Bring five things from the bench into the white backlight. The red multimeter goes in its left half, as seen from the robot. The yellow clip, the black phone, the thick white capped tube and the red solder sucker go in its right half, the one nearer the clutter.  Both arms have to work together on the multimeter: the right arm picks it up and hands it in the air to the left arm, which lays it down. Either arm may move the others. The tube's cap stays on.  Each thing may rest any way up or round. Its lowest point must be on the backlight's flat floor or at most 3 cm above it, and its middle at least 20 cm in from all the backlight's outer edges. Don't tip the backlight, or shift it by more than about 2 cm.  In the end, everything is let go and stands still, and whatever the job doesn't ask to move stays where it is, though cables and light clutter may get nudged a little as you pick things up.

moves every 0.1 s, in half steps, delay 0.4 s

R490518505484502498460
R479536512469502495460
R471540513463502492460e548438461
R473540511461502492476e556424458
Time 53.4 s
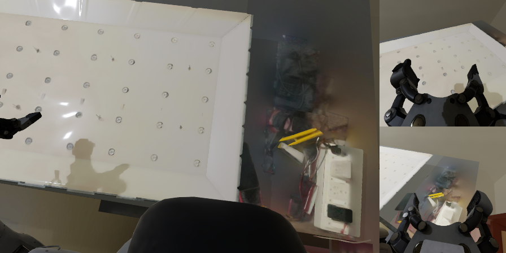C574 R623642276477526594597502523121e605683177 L401639308548527584587498451121e391680208

R473542509459502492488
R473540507461502492500
R472536505461500492500e552412495
R472534505461500492500e550402497
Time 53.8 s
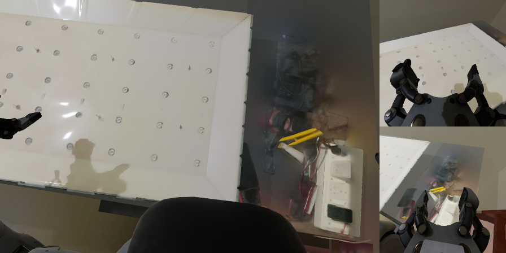C574 R619649278481548586598505519070e611675174 L401639308548527584587498451121e391680208

R474536503461502492500
R474536499461502492500
R472536497461500492500
R472534497461500494500e528410539
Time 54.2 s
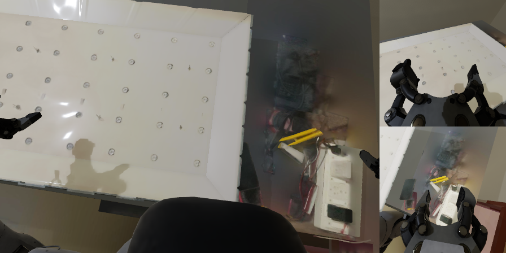C574 R614656279485570569599506515067e621659173 L401639308548527584587498451121e391680208

R463540492461502494500e522416540
R457546488463502492500
R448548481469500493500
R445548475475500494500
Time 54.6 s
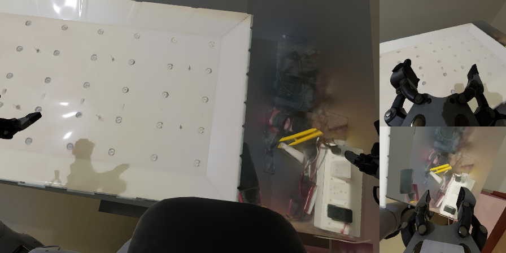C574 R608663278489587548599506511067e627643179 L401639308548527584587498451121e391680208

R447546473478498496500
R449542469480498498500
R448536467481500496500
R448536467481500496500
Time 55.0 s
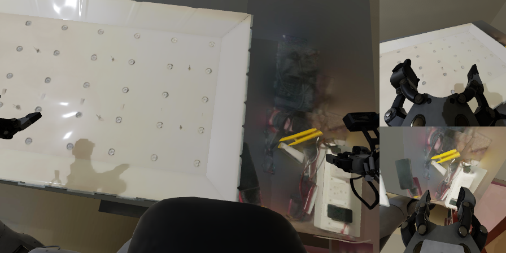C574 R599672275494595529600505507067e630632186 L401639308548527584587498451121e391680208

R446536463482498498500
R446534461484500498500
R450532461484500498500
R450532459484498498500
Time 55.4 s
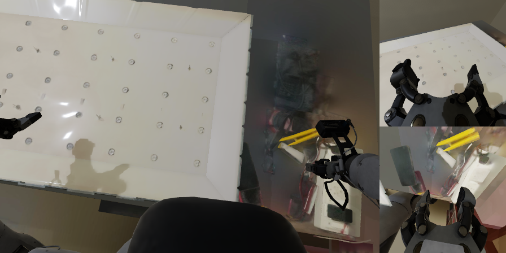C574 R588679269495599516600504506067e630627191 L401639308548527584587498451121e391680208

R449532457481498496500e490454541
R449530457481498496500e487446546
R456526460483500494500
R454528458483500496500
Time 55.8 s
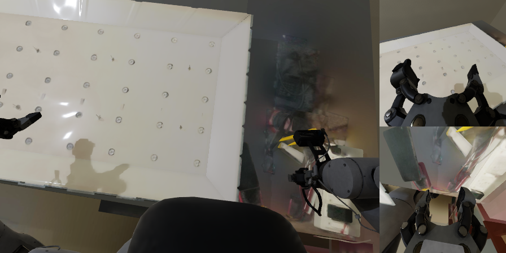C574 R578685261496600505600503504067e629621198 L401639308548527584587498451121e391680208

R456528460484498498500
R471518475490498497500e482466536
R476514480492500499500e481464532
R480512482492500497500
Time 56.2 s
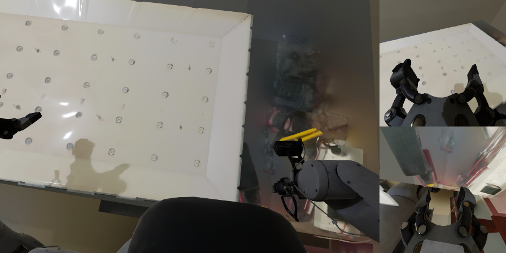C574 R568691253498600492600502502067e627614207 L401639308548527584587498451121e391680208

R480512480492498497500
R482510484494498499500
R484510485494500499500
R487508489e484476518
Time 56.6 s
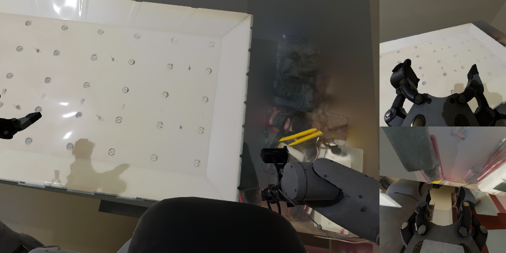C574 R562695248499599485600501502067e624610214 L401639308548527584587498451121e391680208

R489506493e483470514
R497504494498498498500
R495504492
R493504493496500498500
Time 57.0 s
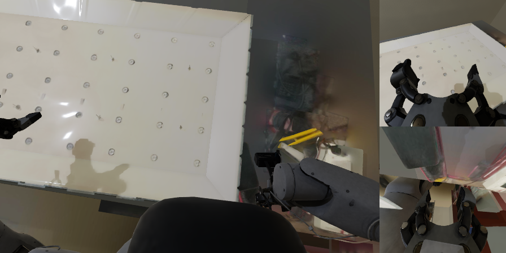C574 R558697245499598480600501502067e622608218 L401639308548527584587498451121e391680208

R491504493e482474516
R494504497e483474510
hold
hold
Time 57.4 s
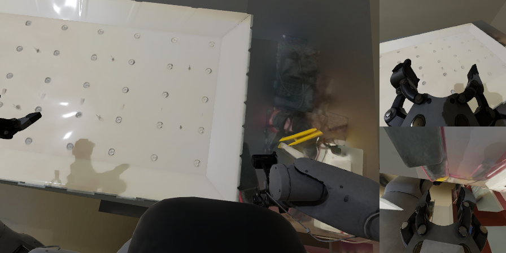C574 R557697243500598479600500502067e619605221 L401639308548527584587498451121e391680208

hold
hold
R500522496
R501538492
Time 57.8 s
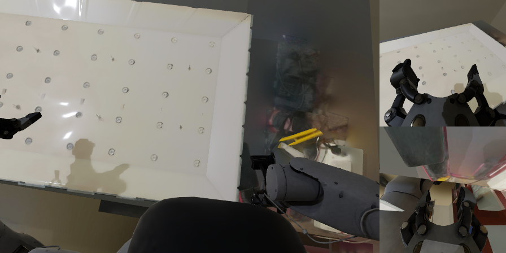C574 R556698243501598478600500502067e618603223 L401639308548527584587498451121e391680208

R501538486
R501532488e485488516
R501528492e480478516
R505522493
R502514496
R501512494e483482512
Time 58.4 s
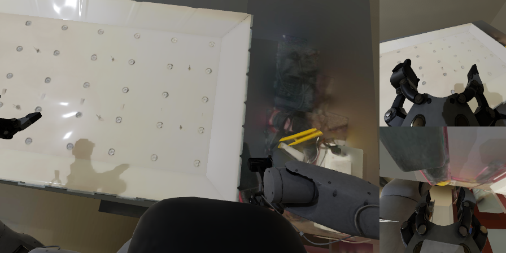C574 R556705242499598479600501502067e617605225 L401639308548527584587498451121e391680208

R502512496e477472512
R506512499
R504512498
R500512498
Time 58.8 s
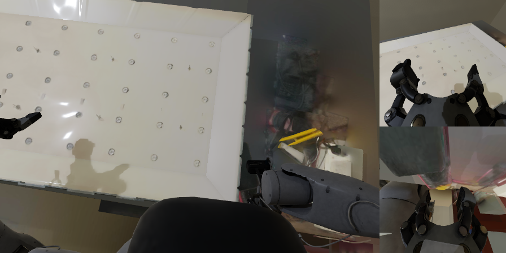C574 R556708241500598478600501502067e615602227 L401639308548527584587498451121e391680208

R500510498e475476513
R500506498e475472511
R508500501
R502500502498500500494
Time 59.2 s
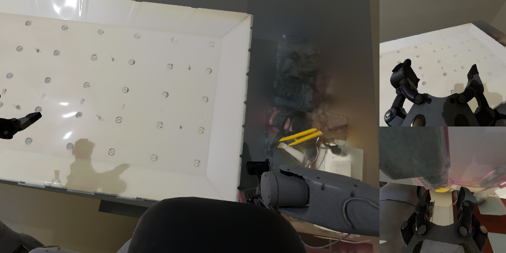C574 R556710240501598479600500503067e612599229 L401639308548527584587498451121e391680208

R500500500498500500494
R502500502500502500488
R502500500500500500488
R502500500500500500488
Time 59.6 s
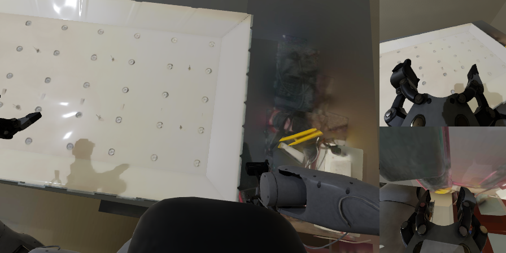C574 R556711240500598478600500503065e609597230 L401639308548527584587498451121e391680208

R500500500500500500488
R500500500500500500488
R500500500500500500488
R500500500500500500494
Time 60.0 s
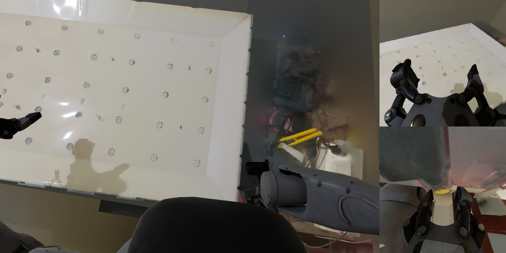C574 R556711240500598478600500502050e609597230 L401639308548527584587498451121e391680208

R500500498500500500494
R500500498500500500494
R500500500500500500504
hold
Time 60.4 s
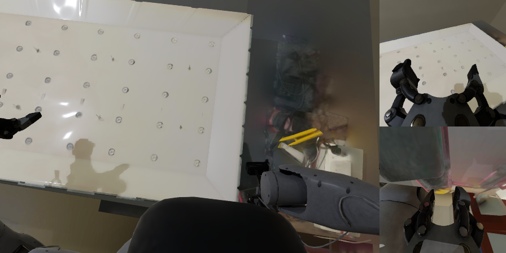C574 R556711240500598478600500502046e609597230 L401639308548527584587498451121e391680208

hold
R501472508
R502442516
R504426536
R507424550e472436463
R510424559e467438467
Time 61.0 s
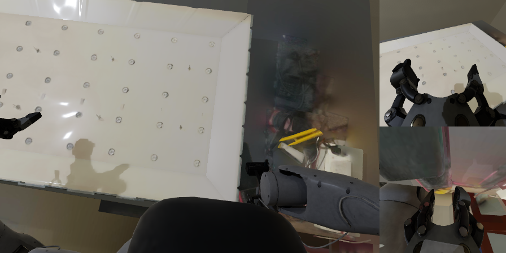C574 R557709240500597477600500502046e609595229 L401639308548527584587498451121e391680208

R518424560504502496500
R510454539
R504484518
hold
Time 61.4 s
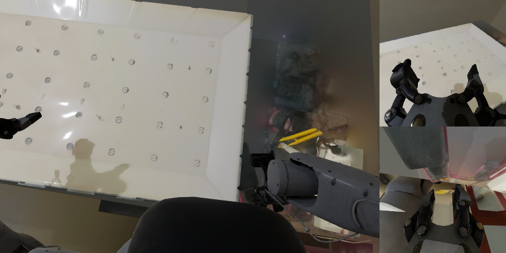C574 R557694247500597476600501503047e606586223 L401639308548527584587498451121e391680208

hold
hold
R493470531
R484442564
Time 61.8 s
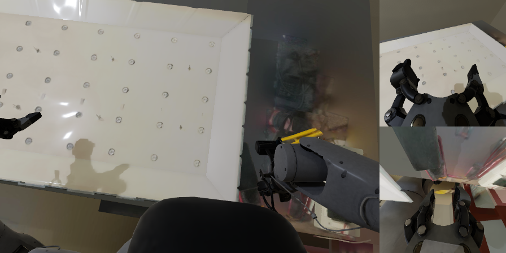C574 R559689252501598478600500501047e602581221 L401639308548527584587498451121e391680208

R475430587
R466432586
R459448571504498500500
R456462559
R455470549
R448476545506492503500
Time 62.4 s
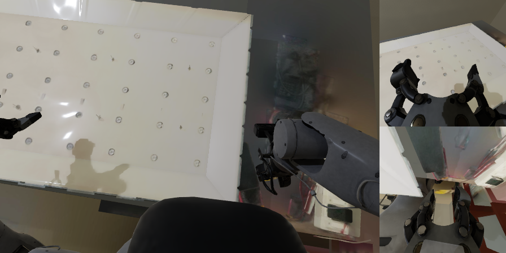C574 R554676266500597477600500501047e596578225 L401639308548527584587498451121e391680208

R440482540513486505500
R435486537515486505500
R433492531513486505500
R428498527511486505500
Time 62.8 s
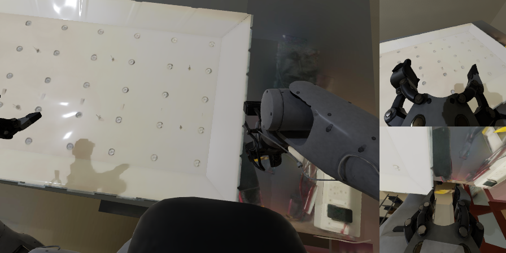C574 R545669276500598480600501504047e588577230 L401639308548527584587498451121e391680208

R428500523511488505500
R428504521511488505500
R427506517511488505500
R427508515511488505500
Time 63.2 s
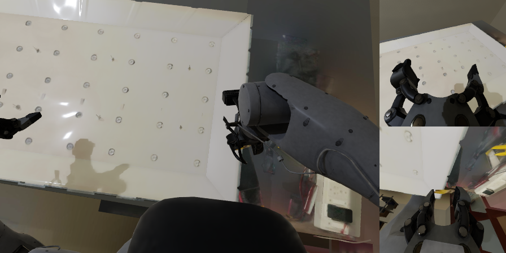C574 R532667283498599489599503514047e581577234 L401639308548527584587498451121e391680208

R425506516511488505500
R425506518511488505500
R427508517511490505500
R427508515511490505500
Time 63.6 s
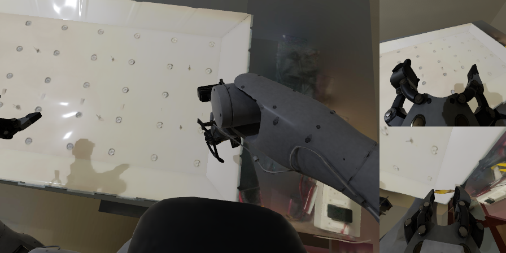C574 R518668287495600497597505523047e575578239 L401639308548527584587498451121e391680208

R425508516510488503500
R425506516510488503500
R425508516511488505500
R425508518511488505500
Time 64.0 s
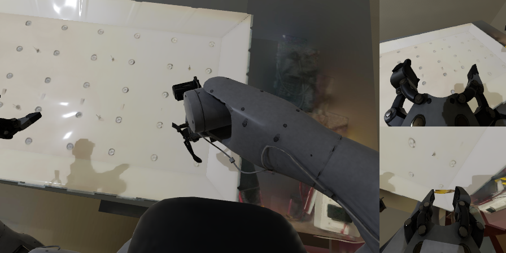C574 R504669291492600505595506530047e567580243 L401639308548527584587498451121e391680208

R427508517511488505500
R425506516511488505500e462526520
R425508516511488505500e460530520
R423508514511488505500
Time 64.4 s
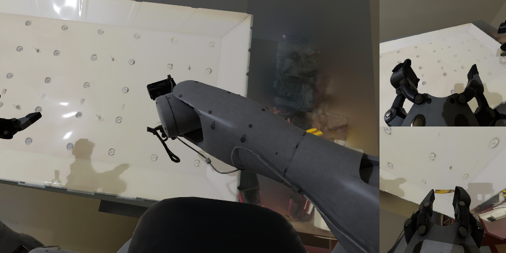C574 R489670295489599512592506538047e558583246 L401639308548527584587498451121e391680208

R425508516511488505500
R425508516511488505500
R425508516511488505500
R425510514511488505500e457540514
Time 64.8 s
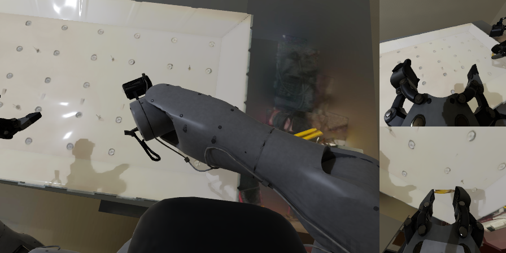C574 R475672299484597519588505546047e550587249 L401639308548527584587498451121e391680208

R425510516511490505500e457546514
R425514512507490505500
R435532513509488505500
R449546513513486505500
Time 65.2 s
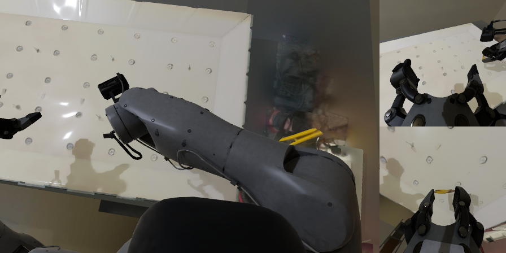C574 R461673303480594526584503554047e540592250 L401639308548527584587498451121e391680208

R461550512510488503500
R475534507506492501500e496544517
R484532498500496504500
R492532499
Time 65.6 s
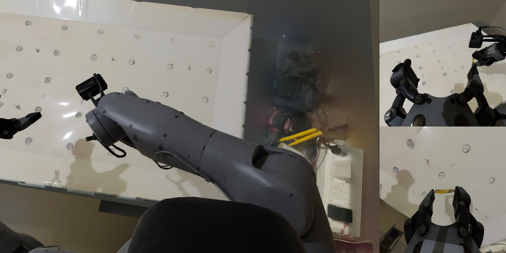C574 R448678307473591531579502562047e533600253 L401639308548527584587498451121e391680208

R498530500502498502500
R498526502
R500522502
R500518504502498500500e507524509
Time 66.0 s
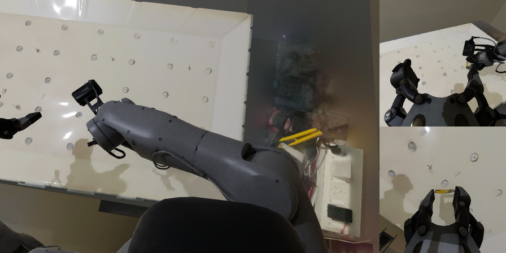C574 R444684308471590533576501565047e532607255 L401639308548527584587498451121e391680208

R498514502e509524511
R498514496
R498512498
R498510502500500502500
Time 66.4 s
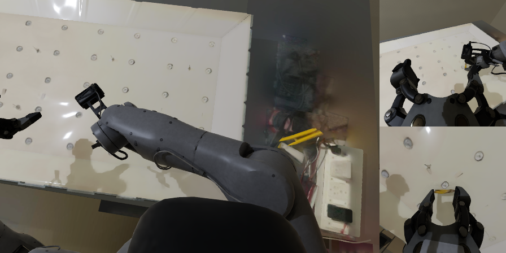C574 R444689309471589535575498566047e532610256 L401639308548527584587498451121e391680208

R498508504
R500506502
hold
hold
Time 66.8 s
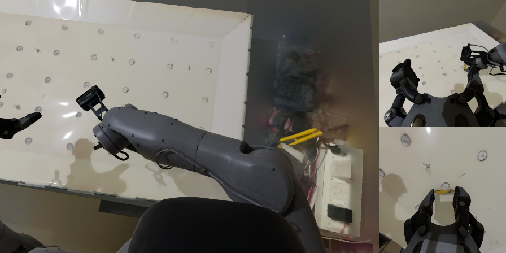C574 R444691308470589534575500567046e532613257 L401639308548527584587498451121e391680208

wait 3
R500500500502500500522
R500500500502500500522
R502502498500500500516
hold
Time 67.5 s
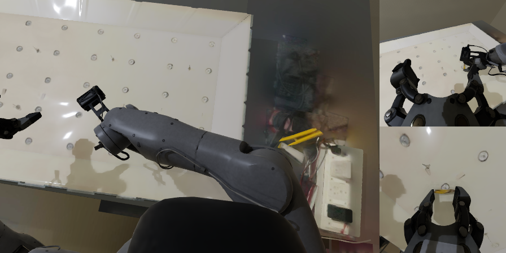C574 R444692309470589534575500567046e533613257 L401639308548527584587498451121e391680208

hold
hold
hold
hold
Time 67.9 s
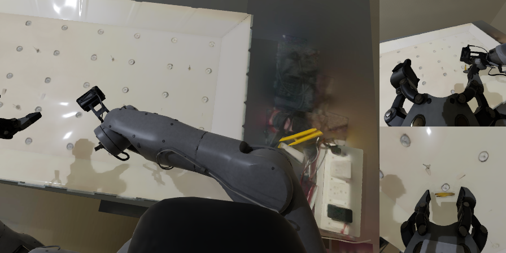C574 R444692309469589535574500567068e533613257 L401639308548527584587498451121e391680208

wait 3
R507458493494502499500
R515418486486506497500
R537404486486508499540
R556416482486508499540
R570448481486508499536
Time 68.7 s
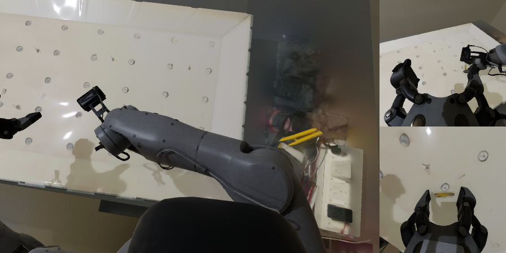C574 R445690307471590532575501566068e534611257 L401639308548527584587498451121e391680208

R568472481488506499517
R566488481490504499506
R566488481490504499500
R568490479490504499500e555466488
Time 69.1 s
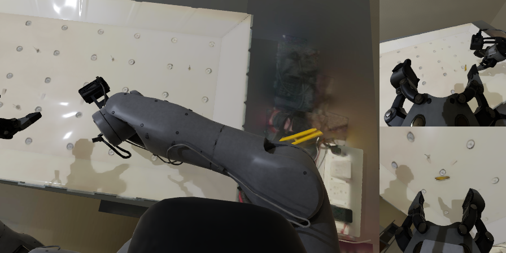C574 R454674303473593524579507561109e542603257 L401639308548527584587498451121e391680208

R564490481490504499500e549464483
R571492487492506497500
R573494483492506497500
R568494481490504499500
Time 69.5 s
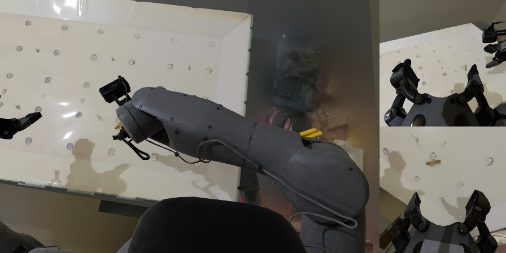C574 R468673298474595517580512558115e554598256 L401639308548527584587498451121e391680208

R568494481490504499500
R570494481490506499500e550476477
R566494481490506499500e546476475
R569492485492504497500
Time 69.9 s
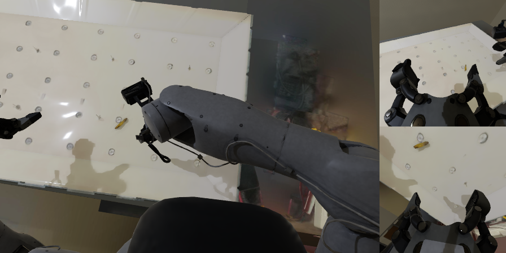C574 R481672295476596512582514555115e565593253 L401639308548527584587498451121e391680208

R572492481490504497500
R568492481490506499500
R566492481490506499500
R568494479490504499500
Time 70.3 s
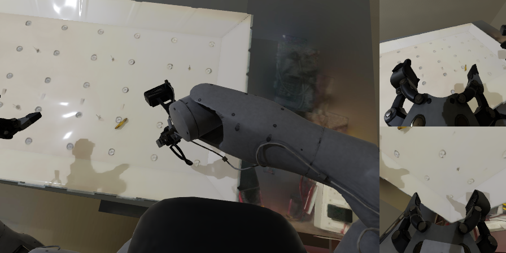C574 R495671291478597505584517551115e575590249 L401639308548527584587498451121e391680208

R566494481492504499500
R569494483490506499500
R570492481490506499500
R567494483492504499500
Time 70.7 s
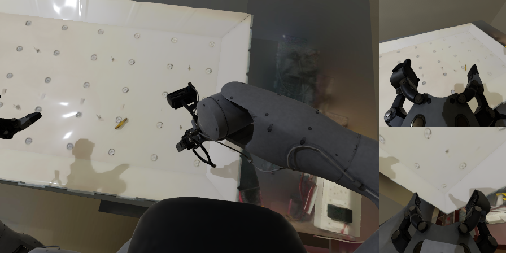C574 R508670287479598499586519547115e585589245 L401639308548527584587498451121e391680208

R566494481490504499500
R570494481490506499500
R567494483492506499500
R566492481490504499500
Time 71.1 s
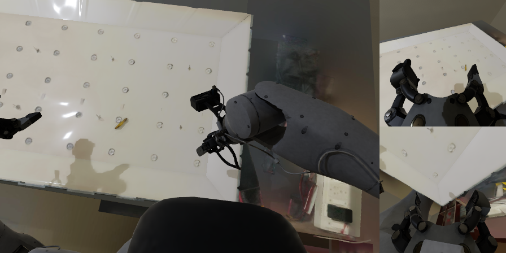C574 R522669283479598493588522543115e594589239 L401639308548527584587498451121e391680208

R570492479490504497500
R566494481492506499500e524492463
R564496481492506499500e520490462
R570498479490506497500
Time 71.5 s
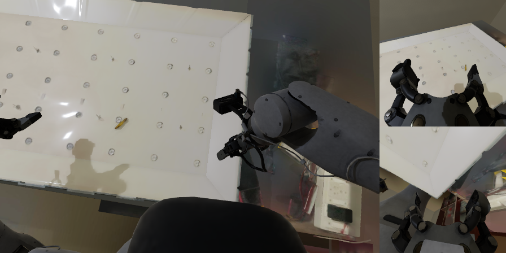C574 R535668278480597486589524539115e601589233 L401639308548527584587498451121e391680208

R566498481490504499500
R564508479490506499500
R566518479488508499500e512496475
R560520478486506499500e504490479
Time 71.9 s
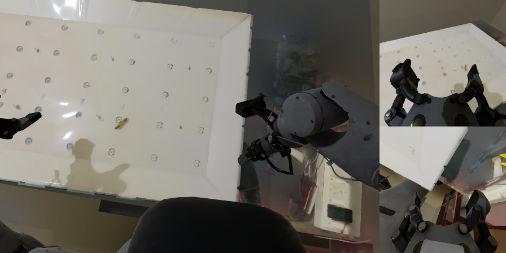C574 R549667274481596480591525533115e607589226 L401639308548527584587498451121e391680208

R546538481485508495500
R528556481483508496500
R520560482484508498500
R505562487486506497500e479500534
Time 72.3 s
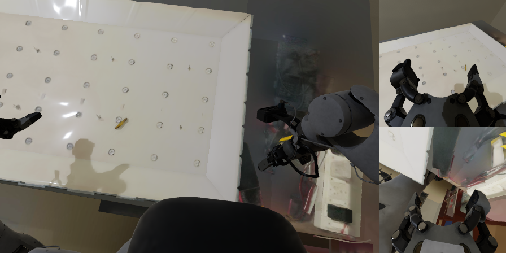C574 R562670270481594473592527528115e610590222 L401639308548527584587498451121e391680208

R491568493488504497500e468500545
R489566491487504495500
R485568491488504497500
R483568494490502499500
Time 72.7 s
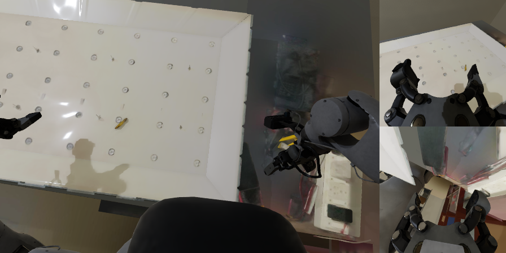C574 R565681267480591465594528520115e609592226 L401639308548527584587498451121e391680208

R485562491492502499500
R489538495
R492530497e482506522
R490532499e482506522
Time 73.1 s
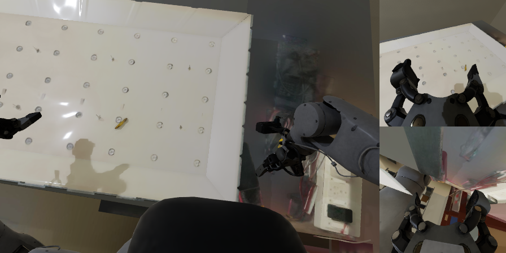C574 R562695266481589458595528515115e605595233 L401639308548527584587498451121e391680208

R494532497
R494526497
R494520499
R496516500
